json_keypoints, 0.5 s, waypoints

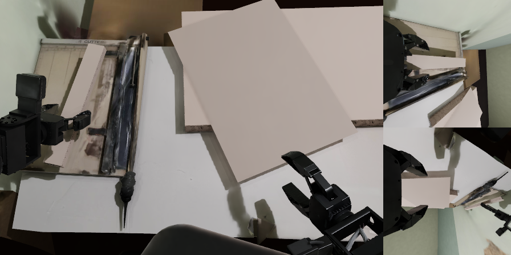R 323 -160 134, 70 46 -55, 51 21 83, 65. L 459 354 81, 63 -10 -77, -16 -99 0, 45. Camera 145 35 838, 35 2 -94, 5 -100 0
{"right": {"points": [239.3, -215.5, 200.1, 301.7, -169.5, 99.0, 345.2, -151.4, 170.0]}, "left": {"points": [384.0, 366.3, 173.0, 454.2, 321.8, 80.5, 464.7, 386.3, 80.5]}}

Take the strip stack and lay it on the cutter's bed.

{"right": {"points": [225.5, -220.5, 157.4, 298.3, -174.4, 63.6, 334.7, -157.6, 139.3]}, "left": {"points": [398.6, 399.0, 149.3, 474.8, 371.0, 57.4, 476.7, 421.4, 57.4]}}
